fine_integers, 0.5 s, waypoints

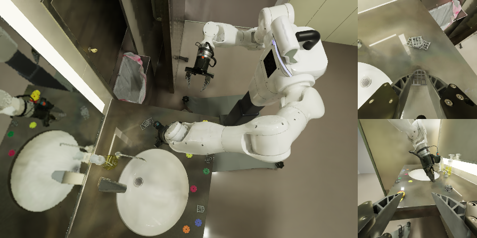R 353 -16 142, 35 90 -26, 93 -37 0, 58. L 541 175 46, 29 -31 -91, -70 -72 2, 29. Camera 479 437 1071, -3 -31 -95, -100 10 0
35267,-1646,14218,-17046,-11585,-13053,5802,54061,17460,4574,26902,-10830,5805,2915

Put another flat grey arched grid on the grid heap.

35278,-1642,14220,-17056,-11585,-13057,5814,58690,13560,4493,27491,-9757,6006,2444
